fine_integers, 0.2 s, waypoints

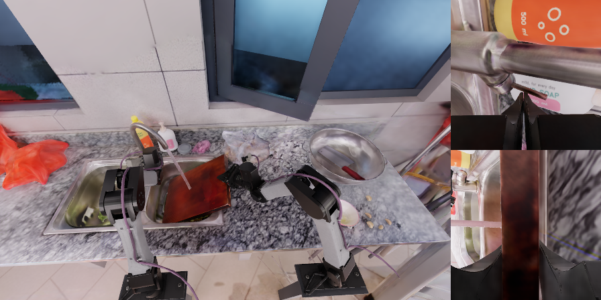R 416 63 33, 69 60 -39, 1 -55 -83, 29. L 556 392 67, 82 42 -39, 43 -1 90, 0. Camera -88 65 802, 66 -3 -75, -5 -100 -1
41603,6288,3283,-20284,4283,-8241,2877,55590,39182,6747,13843,18152,13736,0

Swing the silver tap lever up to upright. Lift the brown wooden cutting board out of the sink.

41603,6288,3283,-20284,4283,-8241,0,54055,37890,7839,13865,17780,13936,0
